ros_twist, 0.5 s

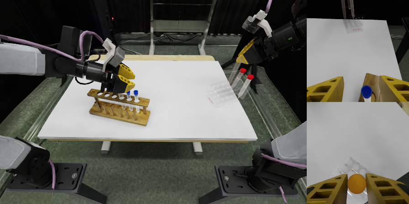R 329 -306 207, 32 58 -75, 87 -50 -1, 20. L 252 65 165, 9 -92 -38, -99 -10 2, 39. Camera -104 -18 466, 66 2 -75, 2 -100 -1

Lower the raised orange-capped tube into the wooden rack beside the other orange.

right_twist: {linear: {x: -0.015, y: 0.116, z: 0.087}, angular: {x: 0.00, y: 0.01, z: -0.02}}
right_gripper: {position: 0.014}
left_twist: {linear: {x: 0.027, y: -0.149, z: 0.088}, angular: {x: -0.01, y: -0.01, z: 0.00}}
left_gripper: {position: 0.034}
